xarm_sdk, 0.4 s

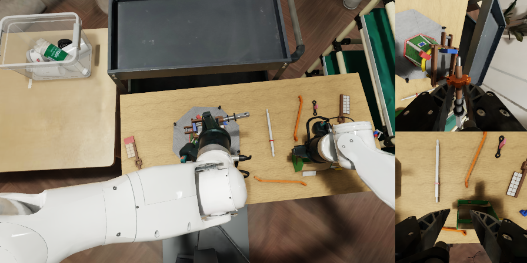R 406 -341 97, 8 0 -100, 4 -100 0, 39. L 480 -33 263, 73 -9 -68, 68 25 69, 12. Camera 308 22 861, 24 -1 -97, -4 -100 0
right.set_servo_cartesian([405.7, -340.6, 96.5, 179.8, -4.7, 2.1])
right.set_gripper_position(446)
left.set_servo_cartesian([479.8, -32.9, 262.8, 134.6, 14.2, 96.5])
left.set_gripper_position(131)

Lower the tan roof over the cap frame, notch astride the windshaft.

right.set_servo_cartesian([405.8, -340.6, 96.6, 179.7, -4.7, 2.0])
right.set_gripper_position(454)
left.set_servo_cartesian([480.0, -37.8, 247.6, 134.1, 13.6, 95.4])
left.set_gripper_position(0)
